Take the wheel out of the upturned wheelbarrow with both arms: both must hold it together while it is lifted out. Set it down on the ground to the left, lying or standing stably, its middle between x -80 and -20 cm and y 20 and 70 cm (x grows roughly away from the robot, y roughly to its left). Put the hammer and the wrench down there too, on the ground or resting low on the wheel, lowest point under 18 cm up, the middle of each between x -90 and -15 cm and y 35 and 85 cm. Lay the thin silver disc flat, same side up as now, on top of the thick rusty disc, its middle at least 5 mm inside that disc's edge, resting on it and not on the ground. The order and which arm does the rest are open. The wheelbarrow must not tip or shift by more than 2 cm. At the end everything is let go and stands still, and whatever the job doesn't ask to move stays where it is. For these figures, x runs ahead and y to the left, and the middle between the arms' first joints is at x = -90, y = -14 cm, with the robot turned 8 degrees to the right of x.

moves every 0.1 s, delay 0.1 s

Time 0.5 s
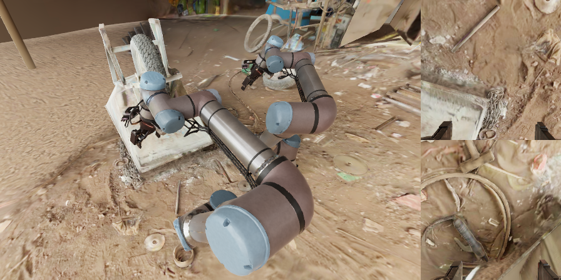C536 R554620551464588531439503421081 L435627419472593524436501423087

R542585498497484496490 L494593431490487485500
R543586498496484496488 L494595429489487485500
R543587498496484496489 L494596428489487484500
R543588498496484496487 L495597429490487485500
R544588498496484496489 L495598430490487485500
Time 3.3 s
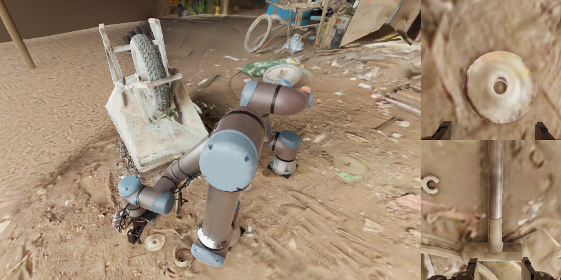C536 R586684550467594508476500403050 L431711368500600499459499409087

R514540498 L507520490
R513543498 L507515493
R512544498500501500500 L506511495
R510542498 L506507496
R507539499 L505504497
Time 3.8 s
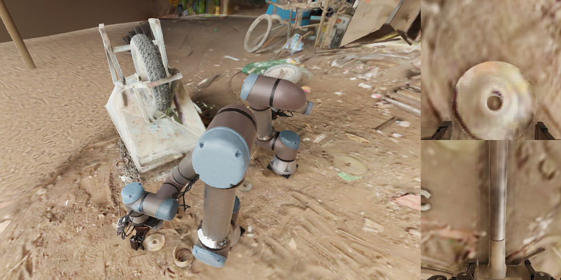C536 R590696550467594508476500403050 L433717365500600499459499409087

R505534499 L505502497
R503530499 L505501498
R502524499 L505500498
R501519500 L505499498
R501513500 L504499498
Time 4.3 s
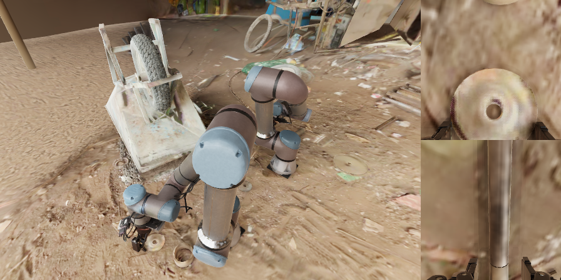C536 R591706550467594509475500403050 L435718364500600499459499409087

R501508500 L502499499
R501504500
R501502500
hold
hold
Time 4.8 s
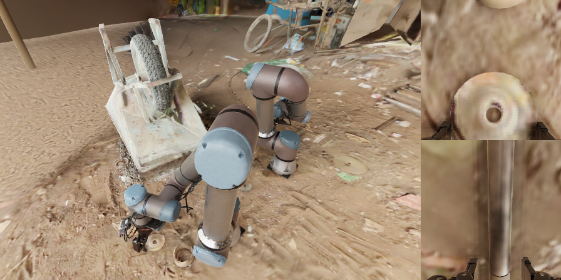C536 R591708550467594509475500403050 L436718364500600499459499409087

hold
R500500500500500500460 L500500500500500500495
R500500500500500500460 L500500500500500500495
R500500500500500500460 L500500500500500500495
hold
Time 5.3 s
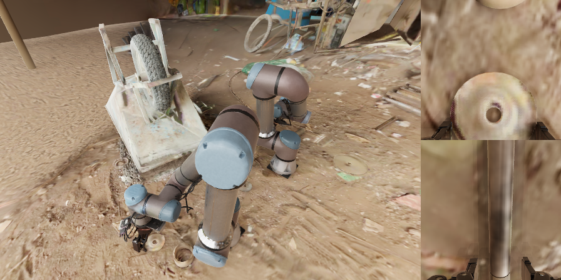C536 R591708550467594509475500403045 L436717364500600499459499409086

R500500500500500500461
R500500500500500500476
R500500500500500500478
R500500500500500500478
R500500500500500500478
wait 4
R500495500 L500499500
R500490500 L500498500
R499482500 L500495500
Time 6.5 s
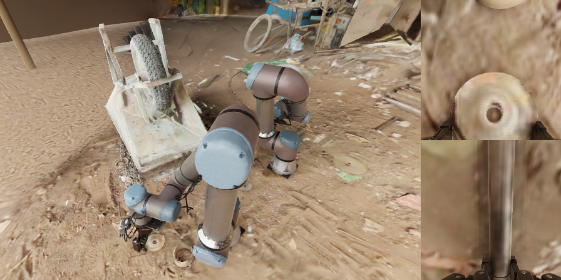C536 R591708550467594508475500403023 L436717364500600499459499409085

R500474501 L500492500
R501471502 L499487500500500501490
R501471502 L499483500500500501490
R501474502 L499481500500500501490
R501478502 L499481501
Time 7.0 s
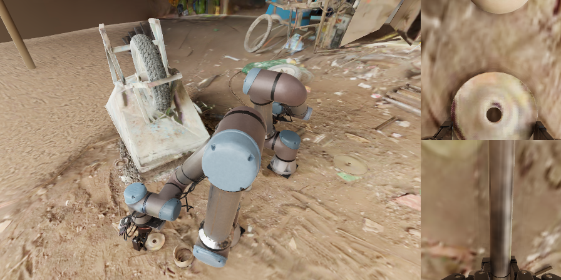C536 R591702549467594508475499403023 L436715364500600499459499409085

R500484502 L499485501
R500489502 L499490501
R500493502 L499494501
R500495501 L499497501
R501497501 L499498501
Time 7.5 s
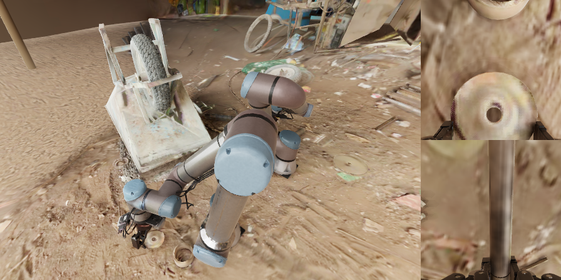C536 R591698549467594508475500403023 L436711364499600499459498409085

R501497501
R501498501
hold
hold
hold
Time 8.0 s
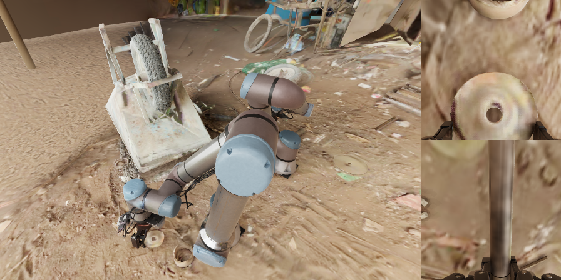C536 R591697550467594508475500403023 L436710364499600499459498409085

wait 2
R500494503 L500492504
R500487507 L499484509
R502476518500502500490 L499468523500501499490
R503467528500504500490 L499454536500502499490
R506468541500507500490 L503447555500506499490
R508471550500510500490 L507443570501511500490
R509478553500511500490 L514452585501517500490
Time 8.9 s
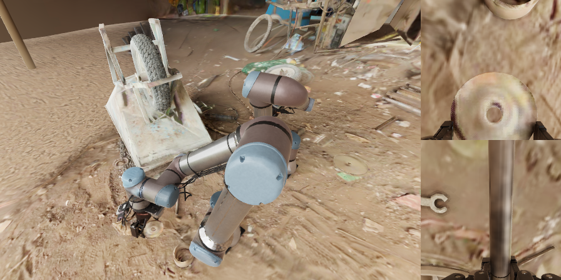C536 R592690556468594510472500404023 L435701372499600499457498410085

R509484554500512500490 L520461594501522500490
R508489546500511500490 L527472600501526499490
R506492539500509501490 L533480602501528499490
R504495527500506501490 L542487601500530499490
R502497517500504500490 L549491598500531499490
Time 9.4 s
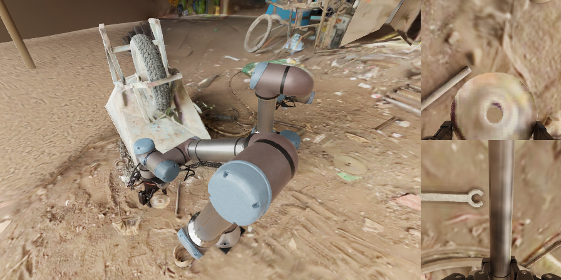C536 R595685569469594513462500407023 L440690397499600500440499420085

R501499509 L559496593500532500490
R500499504 L567499587500533500490
L577503579500533500490
L583506573500532500490
L590510563500530500490
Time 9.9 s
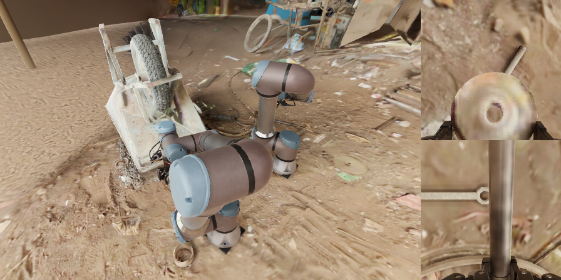C536 R595684574469594514459500409023 L458688428500600500416500446085

L595513556500529500490
L600516545500525500490
L603518537500523500490
L601520527500518500490
L598521518500515500490
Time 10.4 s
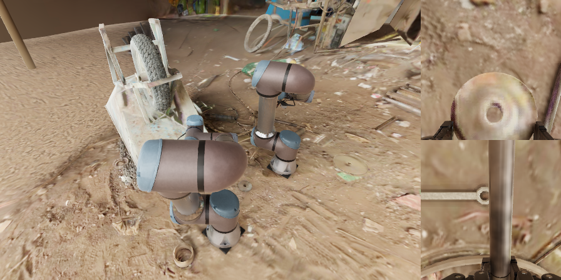C536 R595684574469594514459500409023 L486692446499600500404500472085

L587520511500511500490
L578519506500509500490
L562516503500506500490
L550513501500505500490
L533509500499503500490
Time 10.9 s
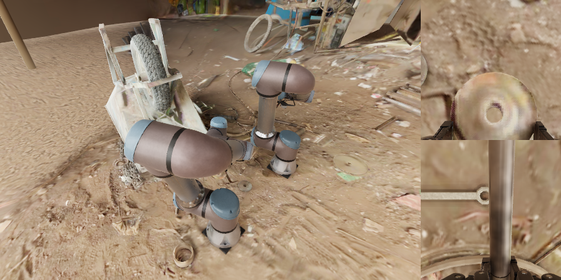C536 R595684574469594514459500409023 L511697450499600501401500484085

L520506499
L511504499
L505503499
L502502499
hold
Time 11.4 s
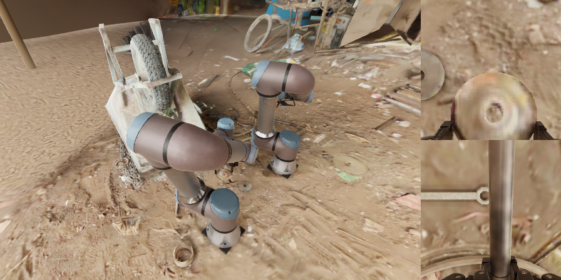C536 R595684574469594514459500409023 L518699450499600500401499486085

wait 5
L510503498
L521506497
L539511493
L553516491
L564520488
L570522487
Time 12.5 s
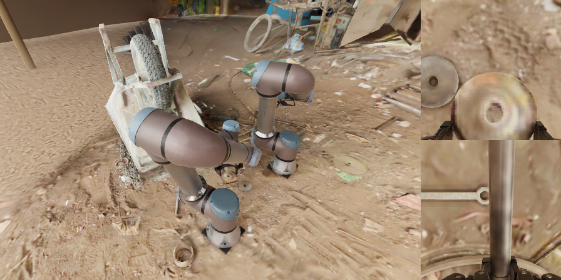C536 R595684574469594514459500409023 L526702449499600500401499486085

L565525487
L558528488
L542529491
L527528494
L515521497
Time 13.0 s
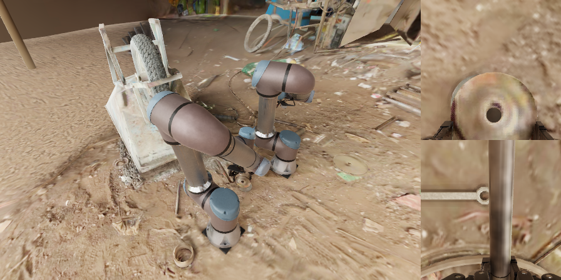C536 R595684573469594514459500409023 L544709445499600500401499486085

L508514499
L504508499501500499514
L502504500
hold
hold
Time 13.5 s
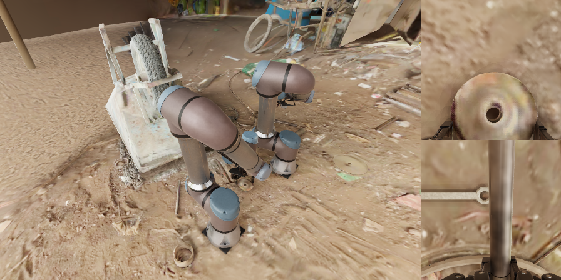C536 R595684573469594514459500409023 L547714445500600500401500486085

hold
hold
hold
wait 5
L498488500
L497477500
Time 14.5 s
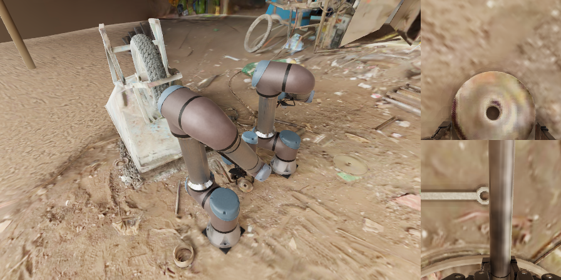C536 R595684573469594514459500409023 L547714445500600500401500486088

L490454500
L483434499500498500500
R491497495 L467418499501494501500
R482494490500502500490 L452408499503490501500
R462486479500504500490 L437405498504486501500
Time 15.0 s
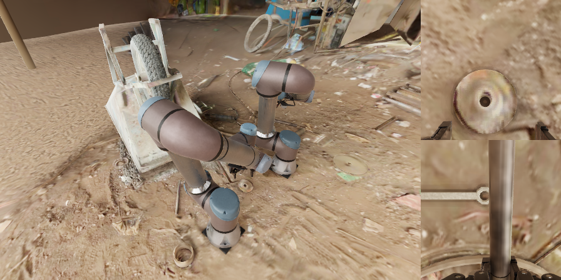C536 R595684573469594514459500409023 L543700445500600501401500484088

R446480470500506501490 L427405498505483502500
R430475460500507501490 L420406496506480502500
R418472452500508501490 L417407495506479502500
R412472444500507501490 L415408492507478503500
R409473437500506500490 L414409490508477504500
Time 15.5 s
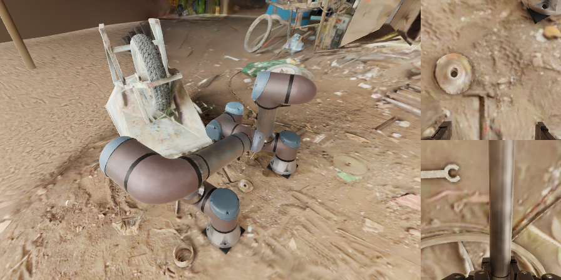C536 R578678564470594516454500411023 L522671445497600505406499467088

R410477431500504500490 L414409486508476505488
R411480426 L414410483509475506488
R414486421500499500490 L414410478510474507477
R417489418500497500490 L415411475510473507477
R421495414500494500490 L415411472511472507471
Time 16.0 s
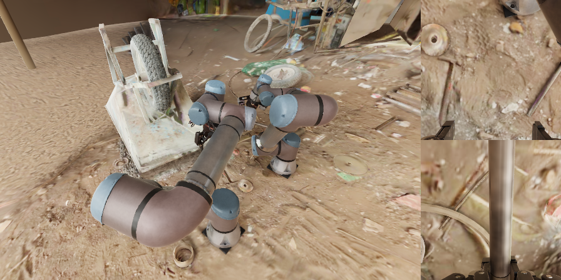C536 R554672546471594517450500413023 L499647441491599512415498447083

R424498411500492500490 L415411471512471506478
R427503408500490500490 L415411471514470503472
R430506405500488500490 L415412471516470501479
R432509404500487500490 L415412473519469496475
R433510403500487501490 L415412474522469493482
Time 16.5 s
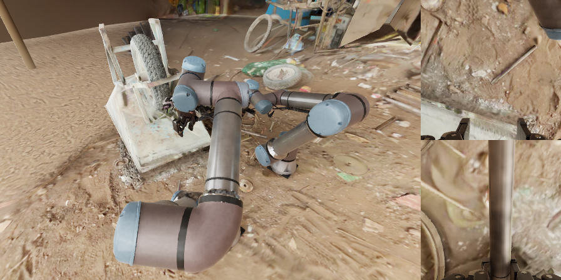C536 R528671518469594515458500409023 L470618432480596521437504422051

R432510403500486501490 L415411476526468489479
R432508404500486501490 L414411477529468486485
R431508403500485501490 L413410478532468483480
R430508403500484500490 L412410479534468481485
R429508403500484500490 L411409479536468480480
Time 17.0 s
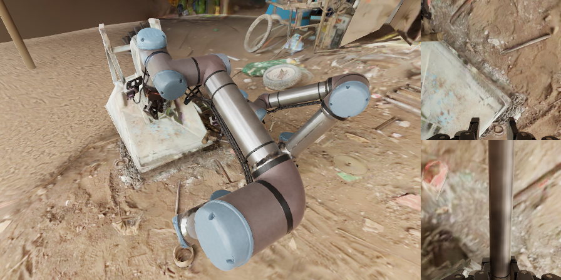C536 R508674489467594510472500404023 L446592425483591539468532411030

R429507404501483500490 L410409479537468480484
R428507404501482500490 L414413479536469480482
R428507405501482500490 L418418480534471481486
R427506405500481501490 L428428482530474483485
R427506405500481501490 L437436484526478485490
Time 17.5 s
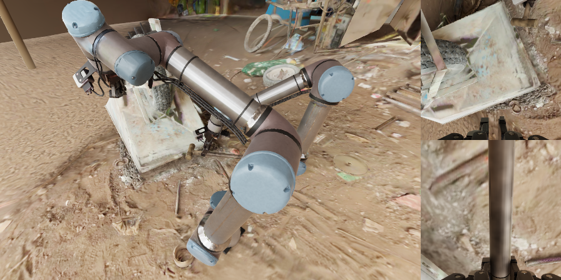C536 R487676461466594504489500401023 L421566419483575564507566425011

R426505406500480501490 L450449487521482488491
R426505406500480500490 L460460489516486490494
R426505406500480500490 L473473493511491494500
R426505406500480500490 L483484496507494496500
R427507405500480500490 L490491498504497498500
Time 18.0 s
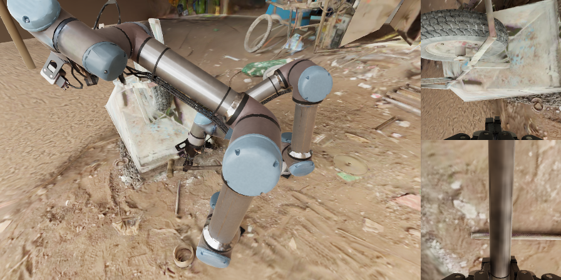C536 R465678433466594497510500400023 L406551415479563575528577443001

R428507405500480500490 L495495499
R429509405500481500490 L497498499
R430510404500482500490 L498499500
R431512404500483500490
R432514403500483500490
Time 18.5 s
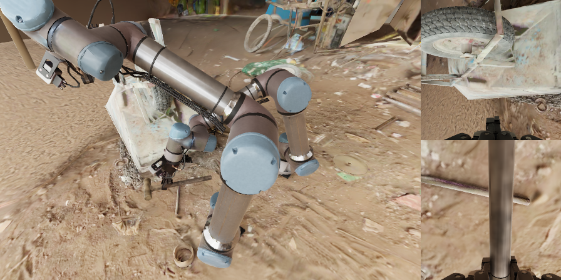C536 R444680405467594490529500404023 L405550415478561576530578446001

R434516403500484500490
R435517402500485500490
R436519402500486500490
R437520401500487500490
R440526403500487500490
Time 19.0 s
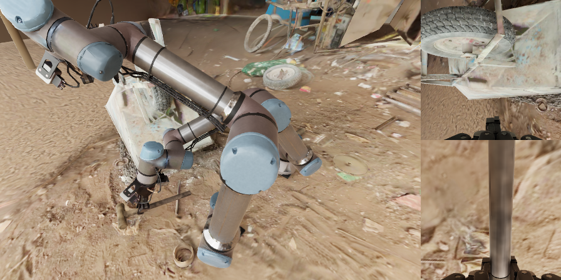C536 R425684379469594486543500410023 L404549415478561576530579446001

R442533405500488500490
R452546419500490500490
R461557432500492500490
R473561451500495500490
R482562465500497500490
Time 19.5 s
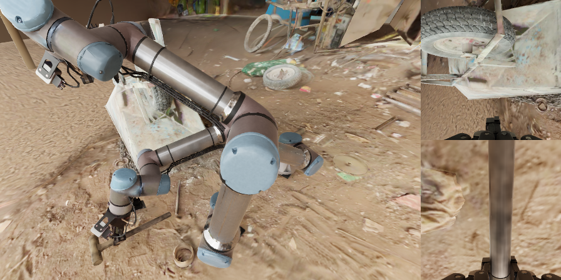C536 R407696350471594482554501416023 L404550415478561576530579446001

R489553477
R493543485
R496529491
R498517494
R499509497500500501532
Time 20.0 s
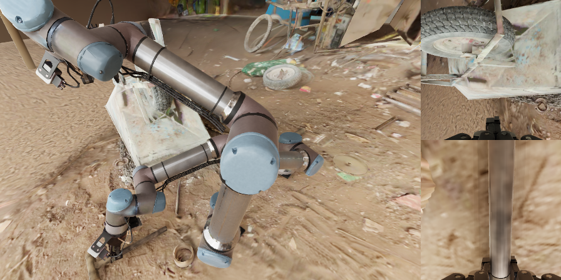C536 R403711343472594482556500417023 L404550415478561576530579446001

R499504498500500501532
R499501499500500500532
R500501499500500500532
R501502500500500499527
R501503500500500499511
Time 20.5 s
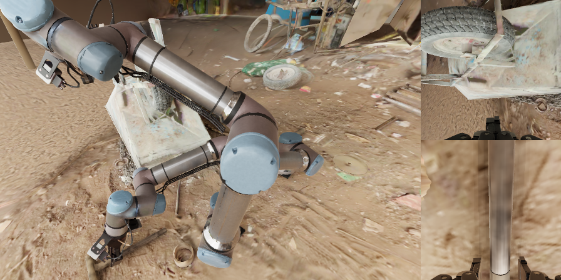C536 R403712342471594481556501417049 L405550415478561576530579446001

R501502500
hold
hold
hold
hold
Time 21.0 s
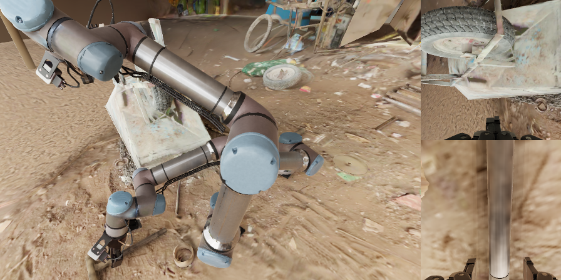C536 R403712342472594481556500417054 L405550415478561576530579446001

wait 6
R501489502
R502478503
R505455508
R508433512
R520425530500504500500
R530422547500508500500
R543434567500512500494
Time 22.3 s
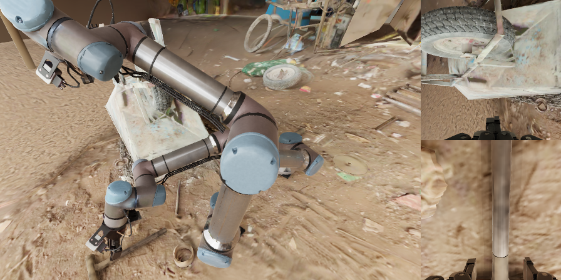C536 R404702344472594481555500417054 L405550415478561576530579446001

R553448583500515501494
R560461593500517500491
R564470599500519500491
R567476601500520500492
R569479601500521500494
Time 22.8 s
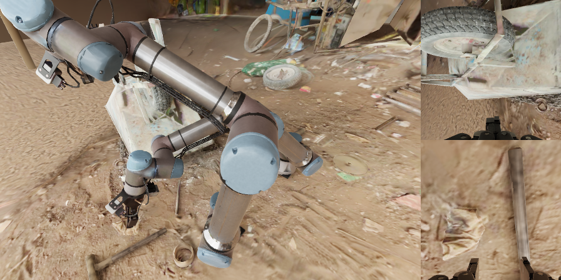C536 R420684369469594486542500409047 L405550415478561576530579446001

R571482601500523500494
R572484600500524500495
R573487600500526500500
R574489599500528501500
R576492598500529501500
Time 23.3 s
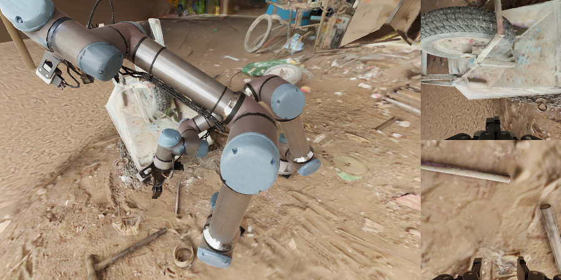C536 R440678400467594494519500402040 L405550415478561576530579446001

R577494598500531501500
R578495597500532500500
R579496596500532500500
R579497596500533500500
R579498595500533500500
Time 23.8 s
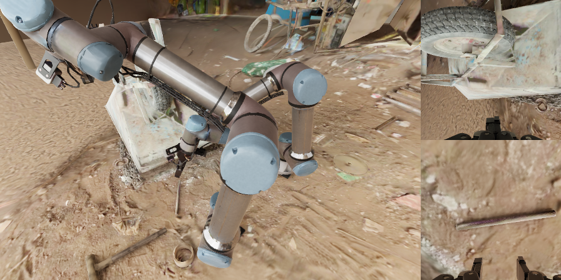C536 R462676429466594505487500401040 L405550415478561576530579446001

R579498595500533500500
R579498595500533500500
R578498596500533500500
R579499596500533500500
R578499596500533500500
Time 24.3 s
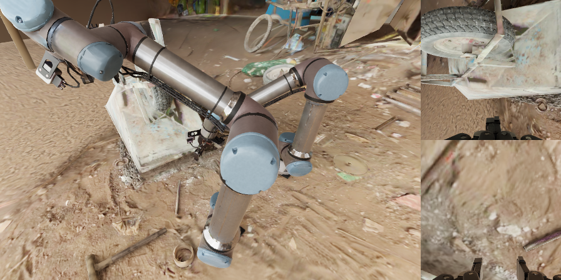C536 R485675459469594516454500411040 L405550415478561576530579446001

R578500596500532500500
R578500596500532500500
R577501596500532500500
R577501596500532500500
R577501596500532500500
